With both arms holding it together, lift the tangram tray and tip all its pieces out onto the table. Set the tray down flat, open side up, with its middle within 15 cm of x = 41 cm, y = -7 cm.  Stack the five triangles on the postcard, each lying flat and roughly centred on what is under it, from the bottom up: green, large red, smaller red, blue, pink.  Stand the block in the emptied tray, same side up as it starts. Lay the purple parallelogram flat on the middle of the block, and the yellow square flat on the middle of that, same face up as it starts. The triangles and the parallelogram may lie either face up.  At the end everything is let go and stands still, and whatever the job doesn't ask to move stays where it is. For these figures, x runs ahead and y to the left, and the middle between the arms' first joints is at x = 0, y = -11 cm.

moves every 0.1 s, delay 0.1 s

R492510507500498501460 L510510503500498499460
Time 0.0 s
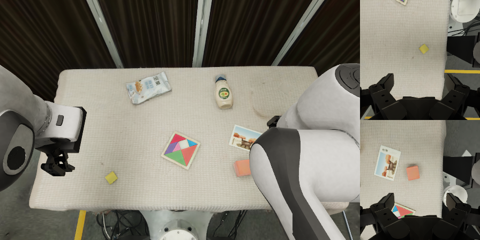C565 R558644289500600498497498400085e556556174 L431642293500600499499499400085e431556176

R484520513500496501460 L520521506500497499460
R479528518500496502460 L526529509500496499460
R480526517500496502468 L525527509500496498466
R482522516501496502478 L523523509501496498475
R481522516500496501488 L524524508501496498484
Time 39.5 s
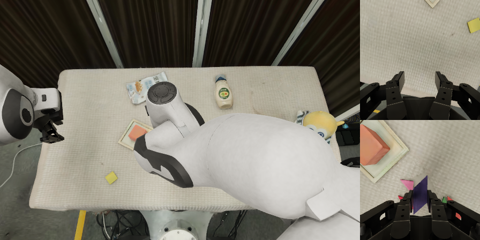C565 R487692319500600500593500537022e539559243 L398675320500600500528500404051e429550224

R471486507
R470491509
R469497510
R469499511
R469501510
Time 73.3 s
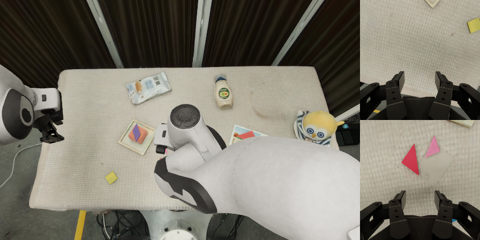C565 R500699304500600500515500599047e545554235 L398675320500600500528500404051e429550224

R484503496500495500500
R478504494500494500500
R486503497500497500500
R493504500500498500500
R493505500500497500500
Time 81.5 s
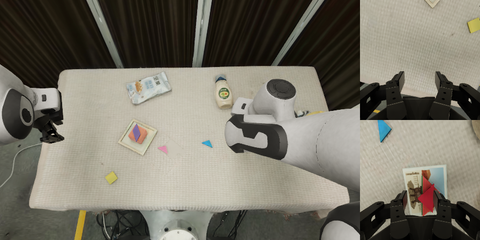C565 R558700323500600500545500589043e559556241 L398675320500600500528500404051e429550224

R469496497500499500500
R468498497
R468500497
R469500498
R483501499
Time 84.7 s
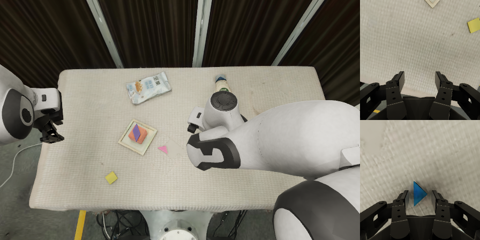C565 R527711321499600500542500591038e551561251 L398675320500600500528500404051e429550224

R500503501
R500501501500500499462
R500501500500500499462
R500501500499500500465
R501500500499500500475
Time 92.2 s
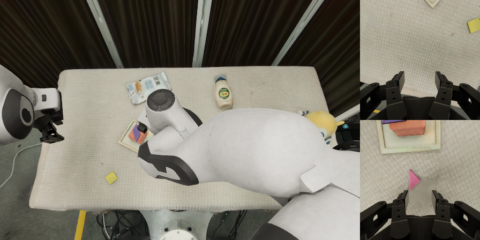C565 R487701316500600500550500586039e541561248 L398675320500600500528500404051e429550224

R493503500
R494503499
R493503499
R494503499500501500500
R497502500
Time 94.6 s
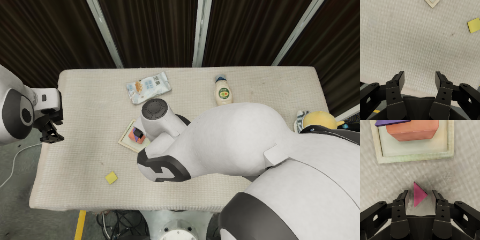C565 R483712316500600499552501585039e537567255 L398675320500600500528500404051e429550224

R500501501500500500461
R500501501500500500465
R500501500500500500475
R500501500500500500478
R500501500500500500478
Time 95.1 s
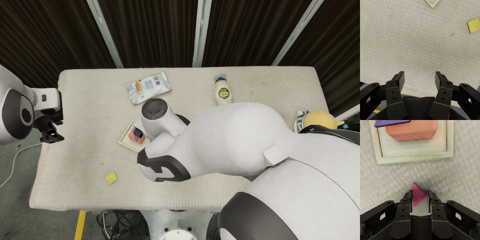C565 R483712316500600500552500585022e537566254 L398675320500600500528500404051e429550224

R502488500500500500478
R504475500
R514468500
R523472500
R530485501499499500490
R531490502
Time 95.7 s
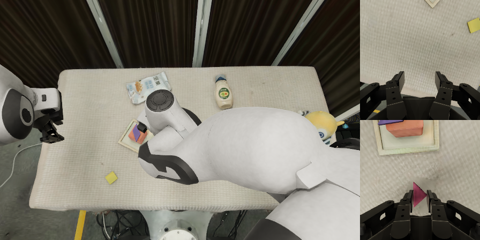C565 R491701317500600500552500586022e542561247 L398675320500600500528500404051e429550224

R531492501
R532493501500499501490
R533496501
R533498502
R532499502
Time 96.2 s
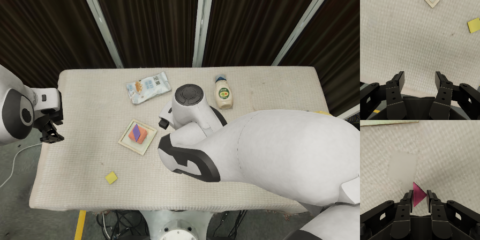C565 R509699319500600500551500586022e548557243 L398675320500600500528500404051e429550224

R532498503500499500490
R532498503 L510500491500497500500
R532498503 L520500482500495500500
R532499502500499501490 L527499475500494501500
R533499502 L525499476500493501500
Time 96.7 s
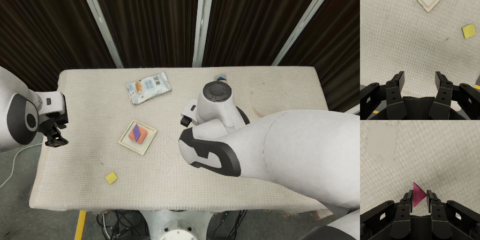C565 R526699321500600499550500587022e552556242 L405675314500600500534500406051e432549219

R533498503 L523502478500494500500
R532498503501499500490 L524505478500494500500
R531498502 L524507478501493500500
R532499502 L524509478501494500500
R533498503 L522513480501494500500
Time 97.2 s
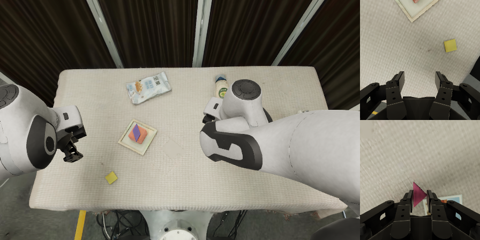C565 R543699323500600500549500587022e556556241 L417678303500600499544499410051e438549209

R533498504500499500490 L521515481500493501500
R532499503 L520519482500494501500
R531501503 L518520483501494500500
R531504503499499501490 L516523485501493500500
R531505504 L515525486501493500500
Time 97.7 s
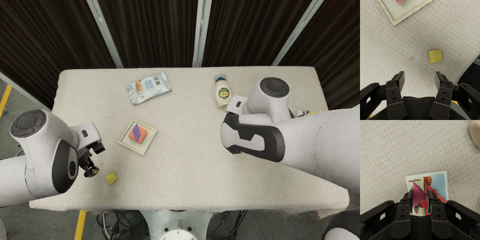C565 R561700324500600500548500588022e560556242 L427688293500600499555500417051e440549206

R518503502 L510516493500497500500
R510507501 L507514495500497500500
R506512501 L506514495500496500500
R511514502 L508519493501496500500
R509507502 L505512496
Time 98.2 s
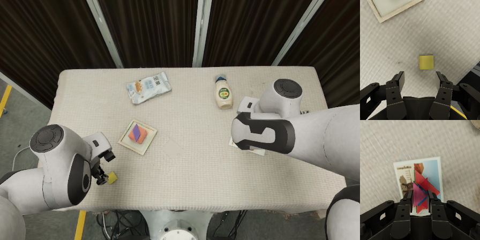C565 R568705325500600499548501588022e563558245 L432697289500600499561499421051e439549212

R502500501 L503507498
R498499500 L504507498500498500500
R500501499 L505510496
L504509497500498500500
L503507498
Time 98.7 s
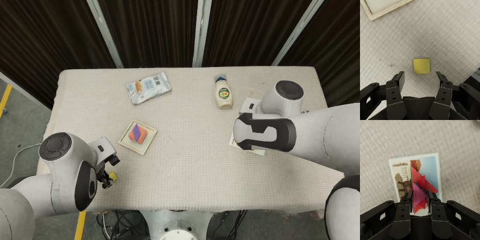C565 R569706325500600499548501588022e564559247 L433701288500600500564499423051e438549217

R500500500 L503506498500499501500
R500501500 L502507497500498501500
L501506498
L501504499
L500501500
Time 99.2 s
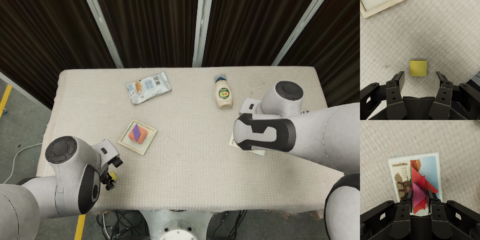C565 R569706326500600500548501588022e565559247 L435703287500600499565500424051e437549220

hold
hold
hold
R500500500500499500514 L499510501
R500499500500499500512 L498520502501502500500
R500485500500500500529 L499523502
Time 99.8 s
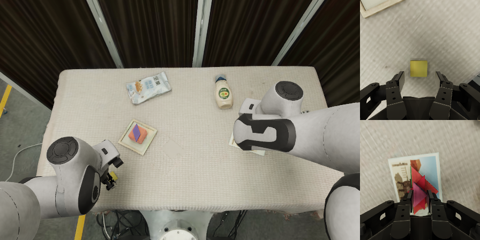C565 R569706326500600500547500588029e564559246 L434707287499600500564500423051e436550224

R500471500500500500522 L499516502
R499464498500500500514 L499506502
R499472498500500500505 L500504501
R499482498 L501504500
R499491499 L501503501
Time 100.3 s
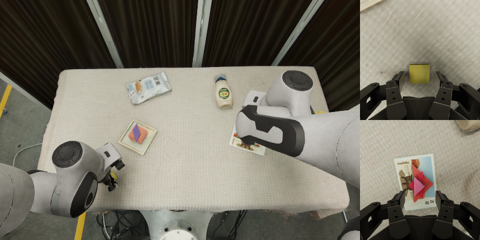C565 R569693326501600501548499588051e562554237 L434712287500600500564500423051e430552234

R499490499
R499490499
R499488500
R499490500
R499492499
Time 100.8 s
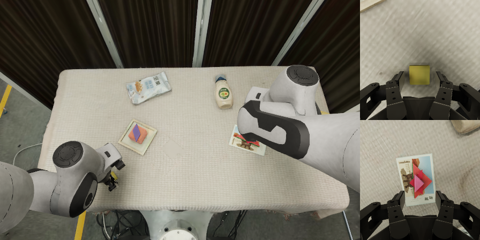C565 R569688326501600501548499588051e561553234 L434712287500600500564500423051e429552235

R499493499 L500501500
R499491499
R498492499
R499496500 L500501500500500500460
L500501500500500500460
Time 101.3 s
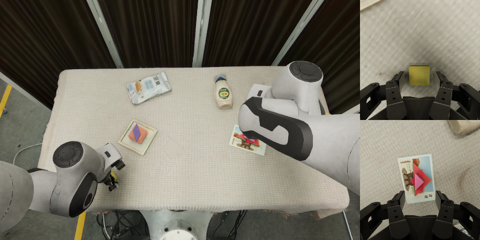C565 R569685326501600501548499588051e560552231 L434712287500600500564500423049e429553235

L500501500500500500460
L500500500500500500460
L500500500500500500468
L500500500500500500468
L500500500500500500468
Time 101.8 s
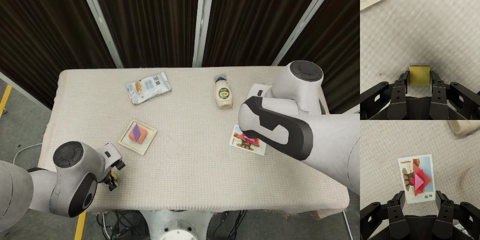C565 R569685326500600500548499588051e560552231 L434712287500600500564500423032e431552233

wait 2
L500487500
L501475501
L503465504e534489448
L506465507
L510475515
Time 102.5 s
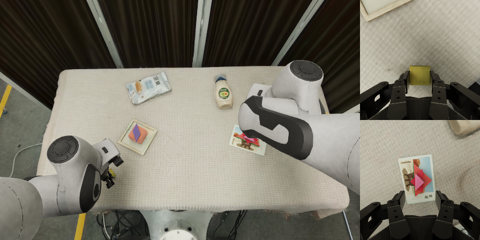C565 R569685326500600500547500588051e560552231 L436701290499600501564501423032e438550222

L510482521
L513487525
L514490526
L514496527
L514498527
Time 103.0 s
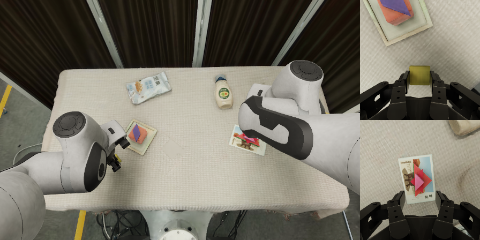C565 R569685326500600500547500588051e560552231 L442694302500600501564501423032e439550221

L514499528
L514499528
L514501528
L515502528
L513502526
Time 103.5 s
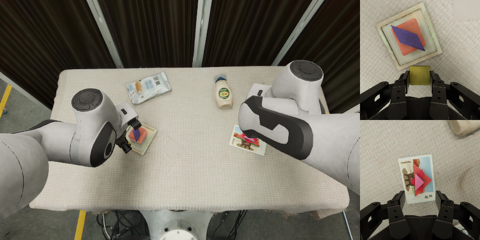C565 R569685326500600500547500588051e560552231 L450694317500600501564500423032e434552233

L511501522
L509501517
L507503513
L505504510
L503505508
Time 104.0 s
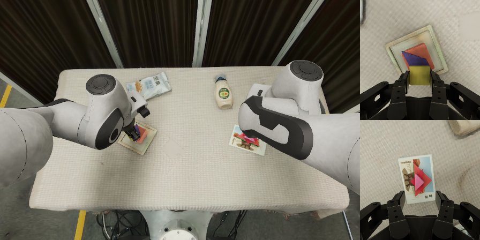C565 R569685326500600500547500588051e560552231 L455696326500600500564500423032e430555242

L503503507
L503503506
L503503506
L501502504
L500503502
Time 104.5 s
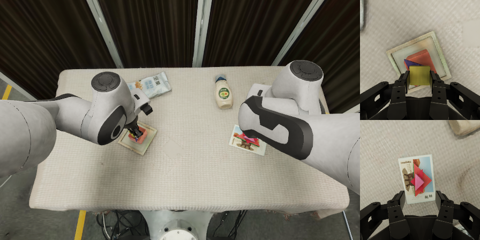C565 R569685326500600500547500588051e560552231 L456697329500600500564500423032e429557246

L499504500
L500503500
hold
hold
hold
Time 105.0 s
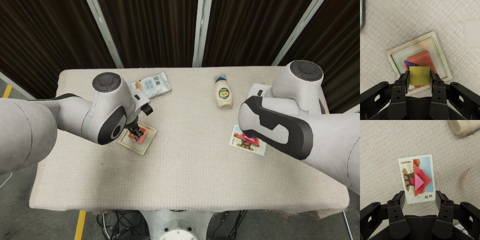C565 R569685326500600500547500588051e560552231 L456699329500600500564500423032e429557247

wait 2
L500500500500500500514
L500500500500500500512
L500477500500500500512
L500455500500500500507
L500439499
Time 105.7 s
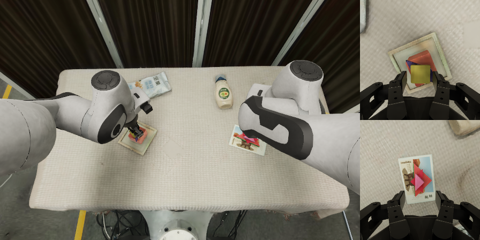C565 R569685326500600500547500588051e560552231 L456690329500600501564501423044e431556242

L501444497
L501473498
L500495500
L501507500
L501503501
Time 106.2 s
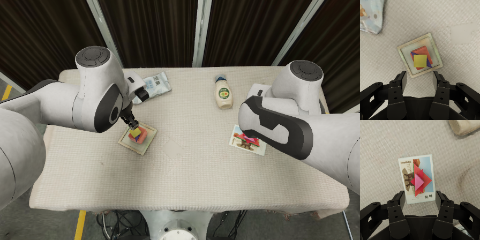C565 R569685326500600500547500588051e560552231 L456676328500600500564500423044e437551229

hold
hold
hold
hold
hold
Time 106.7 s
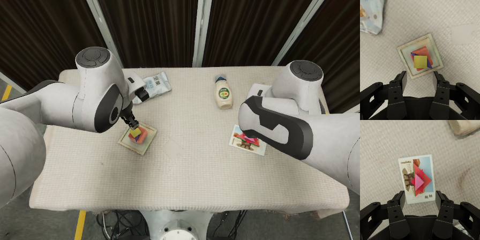C565 R569685326500600500547500588051e560552231 L456676329500600500564500423044e436551229

hold
hold
hold
hold
hold
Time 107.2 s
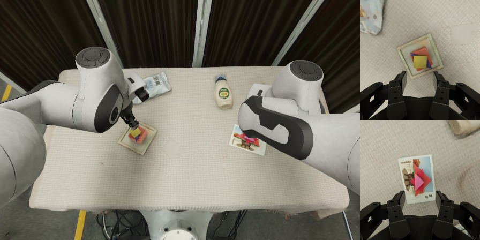C565 R569685326500600500547500588051e560552231 L456676329500600500564500423044e436551229

hold
hold
hold
hold
hold
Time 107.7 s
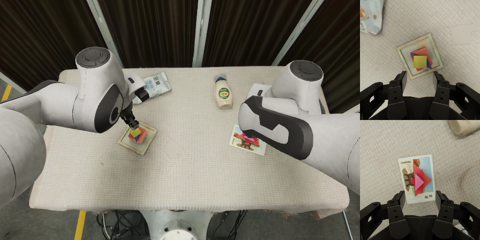C565 R569685326500600500547500588051e560552231 L456676329500600500564500423044e436551229

hold
hold
hold
hold
hold
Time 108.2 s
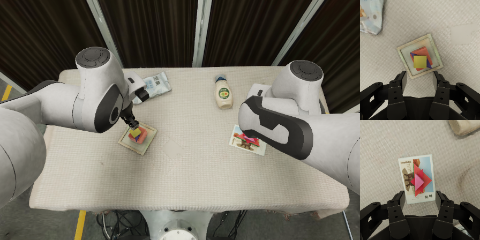C565 R569685326500600500547500588051e560552231 L456676329500600500564500423044e436551229

done
